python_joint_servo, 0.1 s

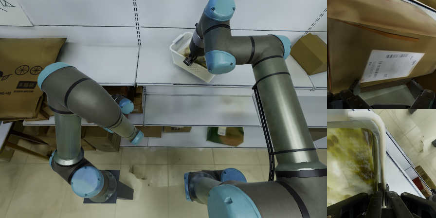R joints 94 -102 92 -99 -87 -45, 465 -123 641, 31 8 -95, -74 64 -19, 5. L joints 55 -61 140 -188 -41 -40, 543 336 232, 60 51 -62, -37 86 35, 88. Camera -80 9 1193, 48 -2 -87, 0 -100 2
right.servo_j([1.642, -1.779, 1.602, -1.723, -1.522, -0.787])
right.gripper.move(0.005)
left.servo_j([0.958, -1.069, 2.449, -3.283, -0.708, -0.690])
left.gripper.move(0.088)

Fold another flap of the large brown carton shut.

right.servo_j([1.710, -1.667, 1.527, -1.739, -1.450, -0.897])
right.gripper.move(0.000)
left.servo_j([0.980, -1.010, 2.449, -3.391, -0.743, -0.640])
